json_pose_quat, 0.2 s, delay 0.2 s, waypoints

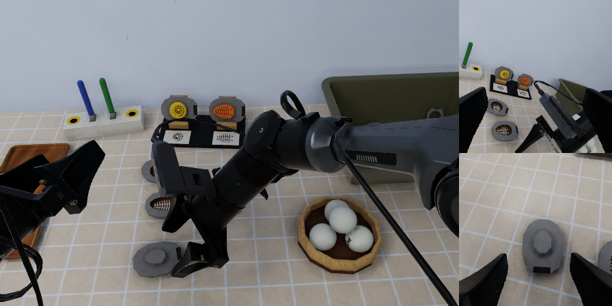R 298 113 40, -19 63 -76, 96 28 -1, 70. L 299 215 224, 92 -39 -7, -31 -81 50, 96. Camera 10 27 525, 70 1 -71, -1 -100 -2
{"right": {"position": [0.298, 0.113, 0.040], "rotation": [0.282, -0.563, -0.749, -0.207], "gripper": 0.070}, "left": {"position": [0.299, 0.215, 0.224], "rotation": [0.302, 0.731, 0.043, 0.610], "gripper": 0.096}}

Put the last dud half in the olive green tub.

{"right": {"position": [0.301, 0.121, 0.049], "rotation": [0.282, -0.568, -0.741, -0.220], "gripper": 0.071}, "left": {"position": [0.300, 0.216, 0.224], "rotation": [0.301, 0.732, 0.043, 0.610], "gripper": 0.097}}
